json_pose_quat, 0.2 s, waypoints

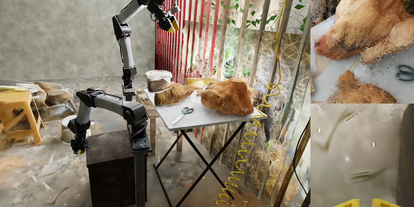R -341 75 355, -24 24 -94, 96 19 -20, 9. L 260 118 1081, 67 -36 -65, -50 -87 -4, 94. Camera -82 -1117 1191, 17 90 -40, 98 -18 1
{"right": {"position": [-0.341, 0.075, 0.355], "rotation": [0.170, -0.638, -0.751, -0.013], "gripper": 0.009}, "left": {"position": [0.260, 0.118, 1.081], "rotation": [0.092, 0.876, -0.241, 0.409], "gripper": 0.094}}

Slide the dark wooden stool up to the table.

{"right": {"position": [-0.277, 0.077, 0.346], "rotation": [0.091, -0.669, -0.735, -0.070], "gripper": 0.010}, "left": {"position": [0.260, 0.118, 1.080], "rotation": [0.092, 0.876, -0.241, 0.408]}}
